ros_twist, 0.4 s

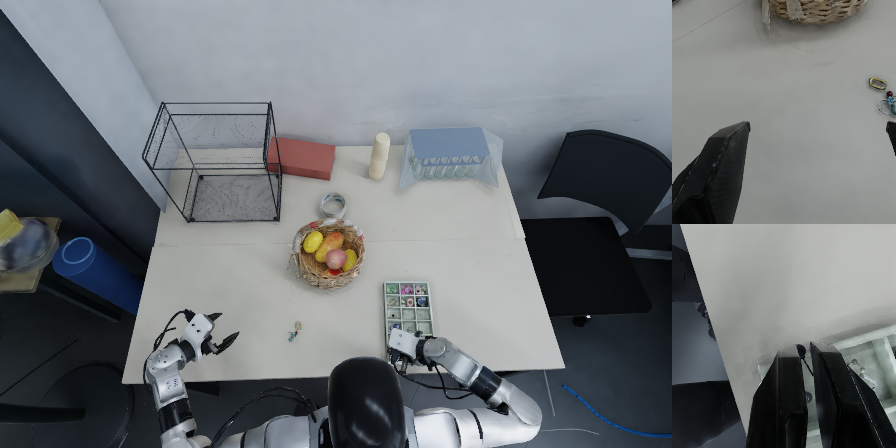R 183 -108 56, 18 59 -79, 93 -36 -6, 5. L 249 304 144, 61 -61 -50, -70 -71 1, 63. Camera 23 56 1056, 48 -3 -88, -4 -100 1

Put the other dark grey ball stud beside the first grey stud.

right_twist: {linear: {x: -0.011, y: -0.036, z: -0.029}, angular: {x: -0.01, y: -0.01, z: -0.01}}
right_gripper: {position: 0.000}
left_twist: {linear: {x: 0.000, y: 0.000, z: 0.000}, angular: {x: 0.00, y: 0.00, z: 0.00}}
left_gripper: {position: 0.064}
